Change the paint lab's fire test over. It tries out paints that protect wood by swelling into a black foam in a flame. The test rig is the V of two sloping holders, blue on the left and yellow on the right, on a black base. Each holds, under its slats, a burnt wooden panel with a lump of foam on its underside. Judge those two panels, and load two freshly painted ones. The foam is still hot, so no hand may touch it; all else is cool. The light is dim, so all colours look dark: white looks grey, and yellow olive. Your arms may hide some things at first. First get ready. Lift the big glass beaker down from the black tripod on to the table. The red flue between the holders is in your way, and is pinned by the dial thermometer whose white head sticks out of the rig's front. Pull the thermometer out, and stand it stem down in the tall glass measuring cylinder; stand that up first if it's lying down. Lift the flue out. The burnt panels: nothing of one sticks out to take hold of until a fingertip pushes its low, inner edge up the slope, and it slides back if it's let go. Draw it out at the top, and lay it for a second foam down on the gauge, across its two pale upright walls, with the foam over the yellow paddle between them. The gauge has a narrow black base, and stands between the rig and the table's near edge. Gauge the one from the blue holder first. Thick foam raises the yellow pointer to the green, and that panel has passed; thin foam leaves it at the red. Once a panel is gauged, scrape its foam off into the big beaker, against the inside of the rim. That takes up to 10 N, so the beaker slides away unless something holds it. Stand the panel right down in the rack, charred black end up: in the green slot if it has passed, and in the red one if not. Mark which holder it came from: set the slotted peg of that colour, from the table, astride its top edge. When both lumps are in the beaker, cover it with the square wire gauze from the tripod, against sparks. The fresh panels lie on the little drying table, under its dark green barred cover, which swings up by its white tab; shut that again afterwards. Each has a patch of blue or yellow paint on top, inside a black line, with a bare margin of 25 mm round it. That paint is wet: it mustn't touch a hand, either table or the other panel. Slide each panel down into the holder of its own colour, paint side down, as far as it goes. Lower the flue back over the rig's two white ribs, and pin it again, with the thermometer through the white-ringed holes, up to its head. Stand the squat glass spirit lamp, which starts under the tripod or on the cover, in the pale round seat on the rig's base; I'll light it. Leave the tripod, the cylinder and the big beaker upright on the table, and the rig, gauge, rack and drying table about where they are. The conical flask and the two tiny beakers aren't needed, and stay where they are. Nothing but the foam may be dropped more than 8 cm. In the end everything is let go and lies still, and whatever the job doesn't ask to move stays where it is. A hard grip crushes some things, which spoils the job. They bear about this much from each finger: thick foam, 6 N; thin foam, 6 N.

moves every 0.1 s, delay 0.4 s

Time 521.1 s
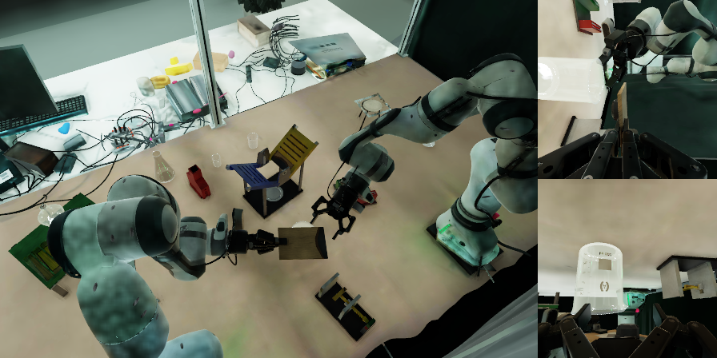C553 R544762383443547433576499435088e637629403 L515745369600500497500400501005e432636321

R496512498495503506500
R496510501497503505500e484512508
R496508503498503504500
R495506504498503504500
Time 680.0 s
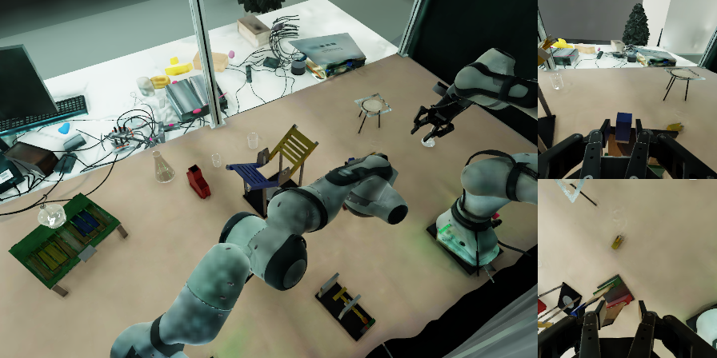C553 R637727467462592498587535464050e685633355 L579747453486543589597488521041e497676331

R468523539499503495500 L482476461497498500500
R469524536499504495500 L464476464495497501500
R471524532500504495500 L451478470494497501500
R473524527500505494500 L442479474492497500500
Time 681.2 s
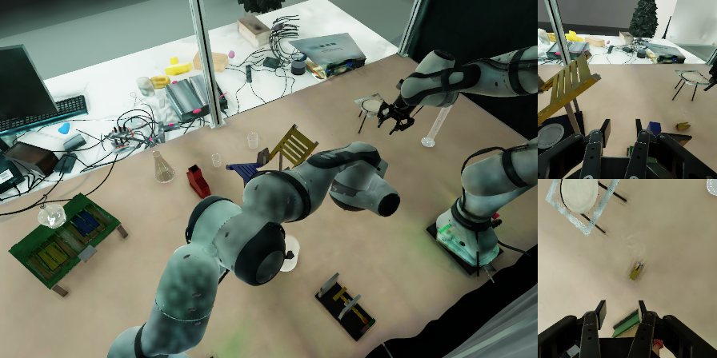C553 R616743491477597507584524450050e672619392 L564733442486553583596486525040e483650325

R494521505502507490500 L454486475493501501500
R494524505503508489500 L449485474492500501500
R493520504502506492500 L459488477494501502500
R493521503502506492500 L457487476493501502500
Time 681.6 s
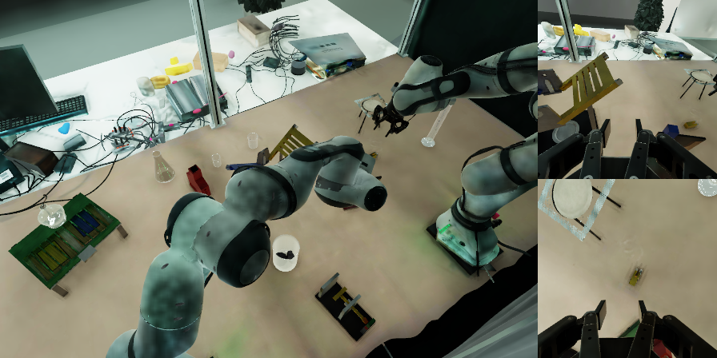C553 R614748492485598512581519444050e669619396 L554729438486559580595485527040e475642321

R494522503502507491500 L456487475493501501500
R493524502503509489500 L451486473492500501500
R492520502502506492500 L459488477494501501500
R490520502502507493500 L457487477494501501500
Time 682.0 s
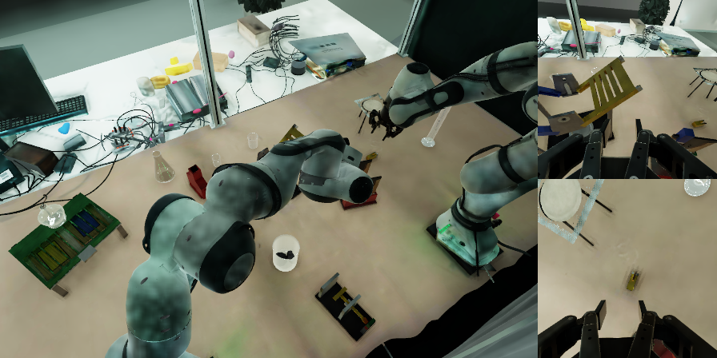C553 R613753492495599516577513438050e666619400 L543725435487564576595485529040e469635316

R490521503502507493500 L456488475493501501500
R490523503503509491500 L451487473492500501500
R490519503501506493500 L460490477494501501500
R490519502500507492500 L458489477494501501500
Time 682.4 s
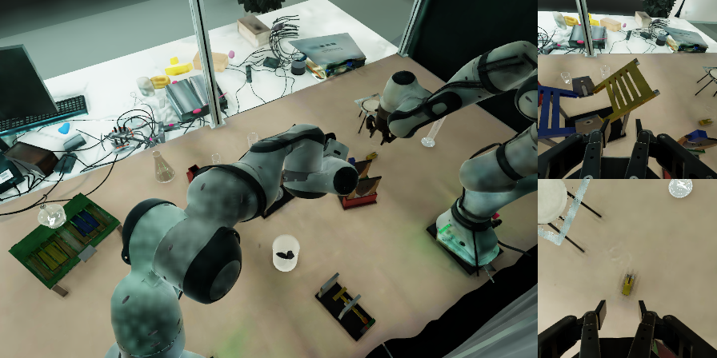C553 R613758490507598519572509431050e663620405 L533721433487568572594486530040e463630309

R491520503501508491500 L456489475493501501500
R491522503502510489500 L451488474492501501500
R490518503501507492500 L460491478494501502500
R487520501500507492500 L458490477494501501500
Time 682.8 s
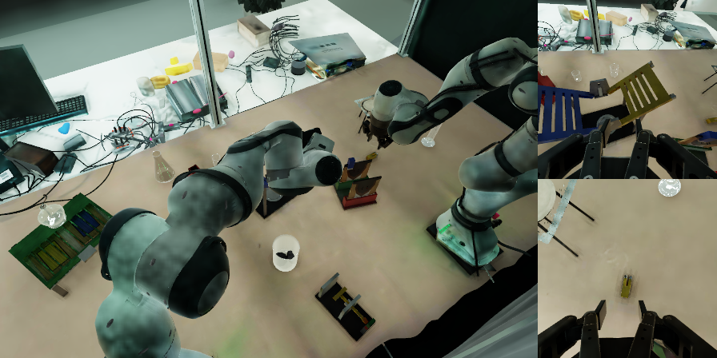C553 R612763489516596523566507425050e662620412 L522717430488573567594486532040e458625302

R488521501501508491500 L457490476494501501500
R488523501502509489500 L452489475492500500500
R489519502502506492500 L460492478495500501500
R491515505500503495500 L459491478495501501500
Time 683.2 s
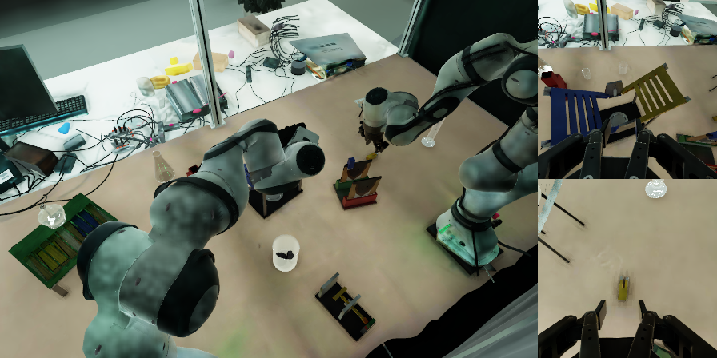C553 R611768489526594523559504419050e662623422 L512713426489578562593487533040e455622295

R494510507 L459492476494501501500
R497506509 L454491475492501500500
R498504508 L462493478494501501500
R498503507 L460493477493501501500
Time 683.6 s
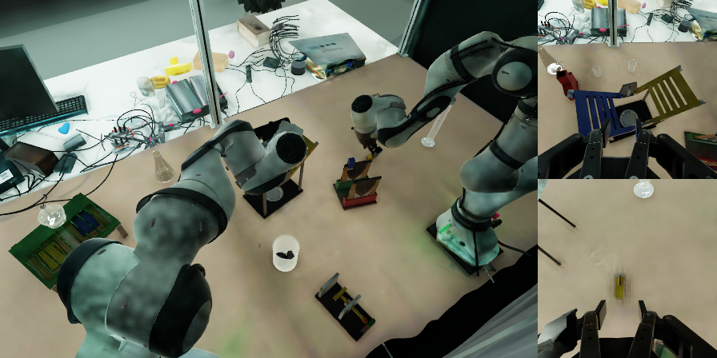C553 R609772487536591523551501414050e660626431 L501709423490581557593487535040e453620287

R498503505 L459493474492501501500
R498503503 L454492472491500501500
R499502501 L463495475492500502500
L463494474492500502500
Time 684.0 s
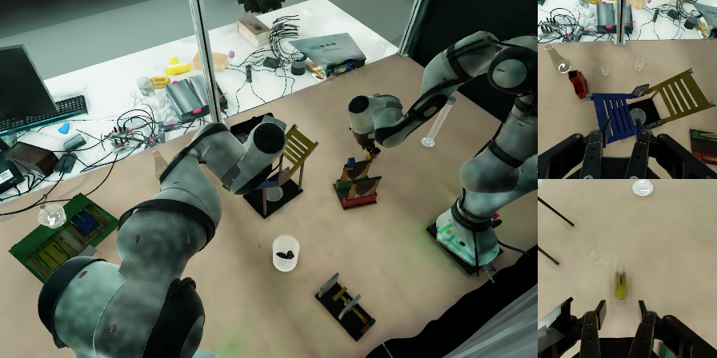C553 R608773488537590522550501414050e660628435 L491704421492584553593487535040e451619280

L463494473491501501500
L458493472490501500500
L467496475492501500500
L467495475491501500500
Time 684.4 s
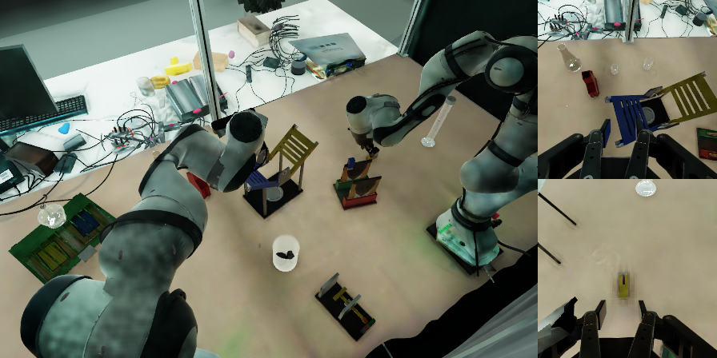C553 R608774489538590522551500414050e659629437 L480700418492587549592488537040e449619275

L466495474491501500500
L464493474490501500500
L470494478491501500500
L474493480492502500500
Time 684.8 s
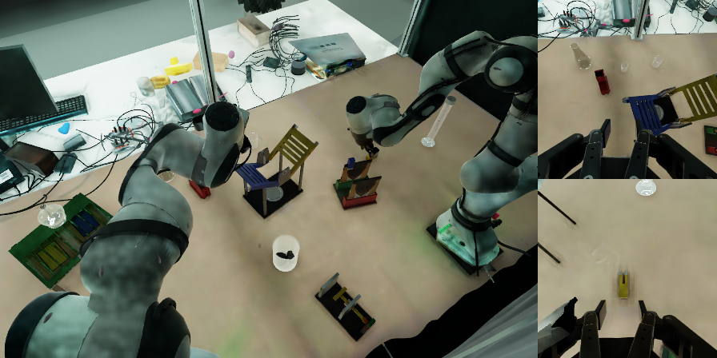C553 R608774489538590522551499414050e659629437 L469696415493590543592489539040e447619271

L478495483492502500500
L480496484493502500500
L481497485493501500500
L484498486494501500500
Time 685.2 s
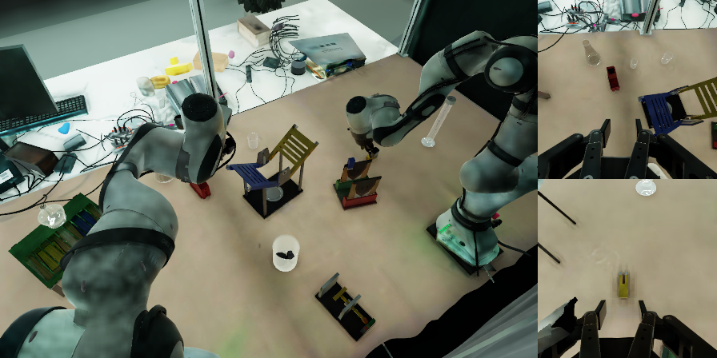C553 R608774489538590522551499414050e659629437 L459694411493592538591490540040e445619267

L487499486494501500500
L489500487494502500500
L490500487495502500500
L489500488495502500500
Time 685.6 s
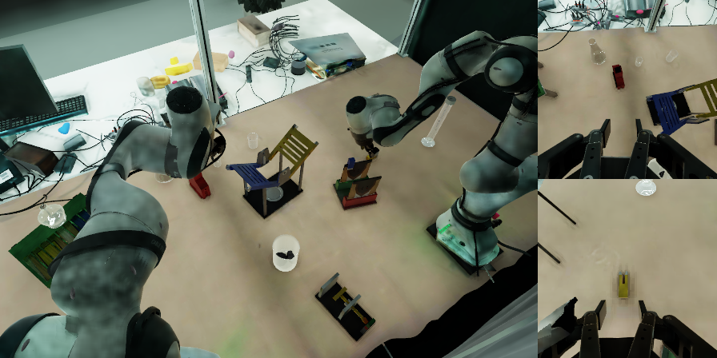C553 R608774489538590522551499414050e659629437 L453691409494594535591491540040e444619266

L489500487495501500500
L492500488495501500500
L495501489495502501500
L498502489496502501500
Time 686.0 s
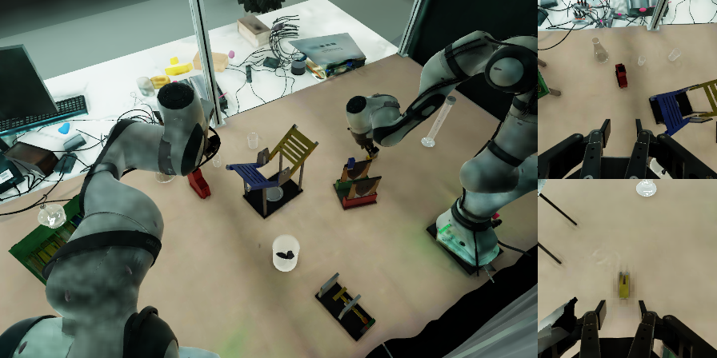C553 R608774489538590522551500414050e659629437 L450690408495594533591491540040e444619266

L499503490496502501500
L499504490496502501500
L499504490496502501500
L499502492497501500500
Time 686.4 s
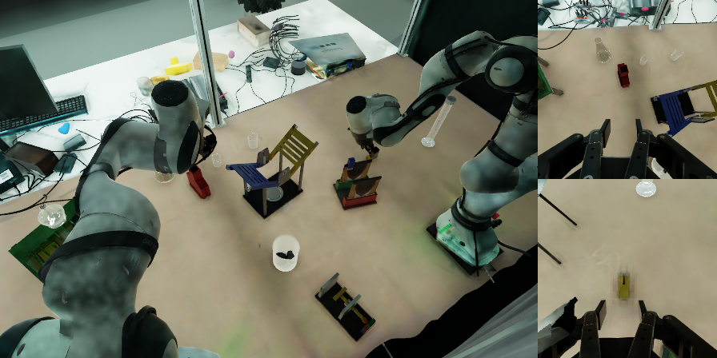C553 R608774489538590522551500414050e659629436 L448689408495595532591491541040e444619266

L499501494
L499500496
L499500498
hold
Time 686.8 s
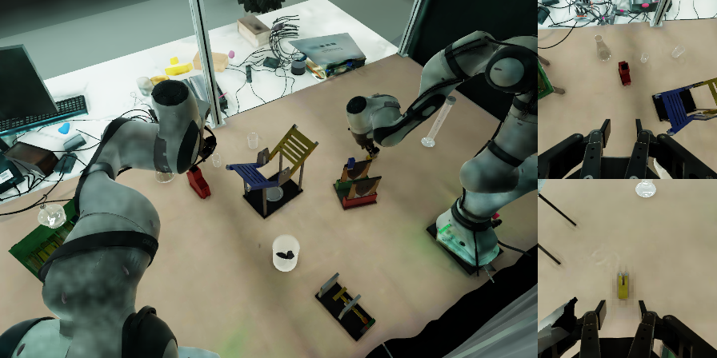C553 R608774489538590522551500414050e659629436 L448690406494595530591493540040e444619266

hold
hold
hold
R503509502
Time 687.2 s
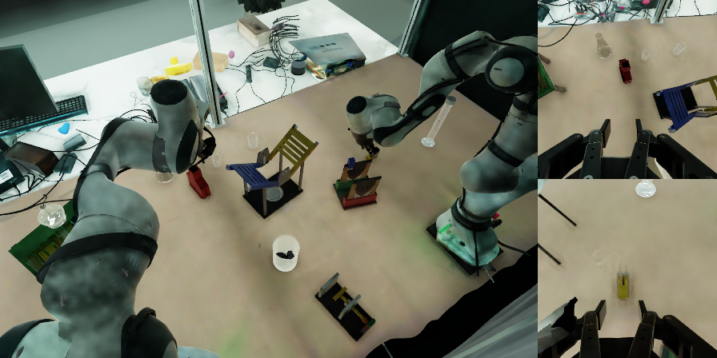C553 R608774489538590522551500414050e659629436 L448690405495596529592493540040e444619265

R506518505
R506518505
R505524507
R504526506
R503528506
R500524504
R499522504
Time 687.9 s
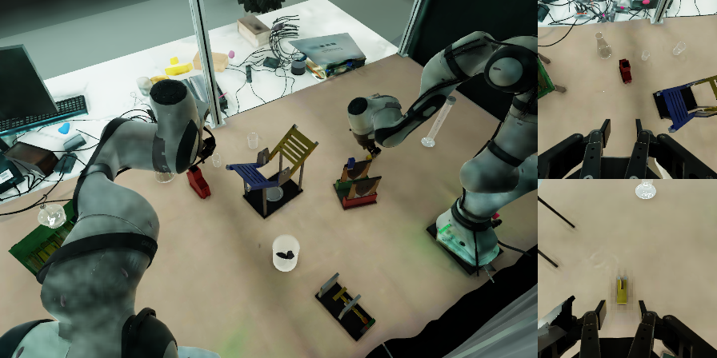C553 R611776490539589523552499414050e659629437 L448690405495596529592493540040e444619265

R498520504
R497519505
R497519506e493510513
R497519506e492510513
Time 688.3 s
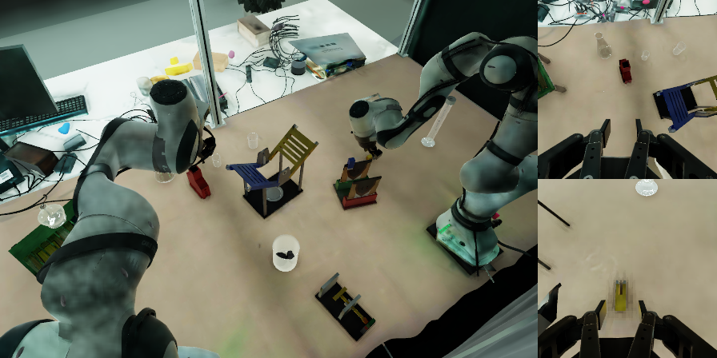C553 R613780491539589522552499414050e659631441 L448690405495596529592493540040e444619265

R497518506
R497516506
R496514506
R495513505
